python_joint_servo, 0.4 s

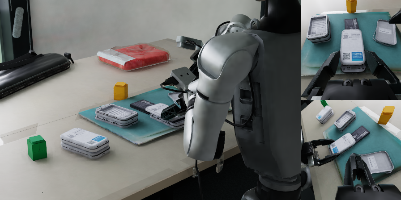R joints -54 -50 30 7 40 58 51, 328 -72 72, 17 71 -68, 84 -46 -27, 0. L joints -20 5 -37 -24 -52 50 73, 278 8 29, 81 -1 -58, 0 -100 1, 59. Camera -626 849 550, 71 -60 -37, -65 -76 0
right.servo_j([-0.938, -0.867, 0.515, 0.117, 0.706, 1.015, 0.888])
right.gripper.move(0.000)
left.servo_j([-0.342, 0.079, -0.639, -0.421, -0.901, 0.869, 1.276])
left.gripper.move(0.059)

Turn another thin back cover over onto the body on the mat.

right.servo_j([-0.938, -0.868, 0.515, 0.117, 0.706, 1.014, 0.889])
left.servo_j([-0.238, 0.116, -0.700, -0.489, -0.838, 0.788, 1.242])
left.gripper.move(0.049)
